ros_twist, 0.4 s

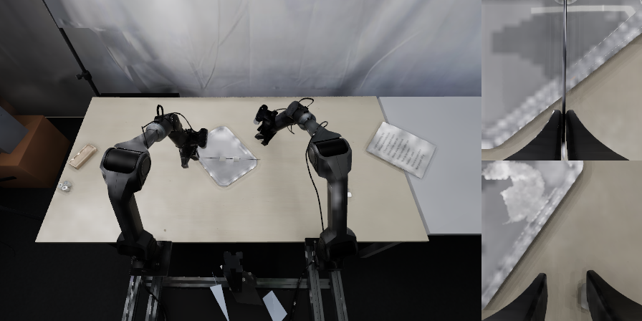R 473 -85 73, 19 55 -81, 95 -31 1, 30. L 360 168 67, 0 -26 -97, -100 3 0, 2. Camera -162 -14 930, 51 1 -86, 1 -100 0

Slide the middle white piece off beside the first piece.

right_twist: {linear: {x: -0.098, y: 0.061, z: 0.018}, angular: {x: -0.01, y: 0.00, z: 0.30}}
right_gripper: {position: 0.031}
left_twist: {linear: {x: 0.000, y: 0.000, z: 0.000}, angular: {x: 0.00, y: 0.00, z: 0.00}}
left_gripper: {position: 0.000}
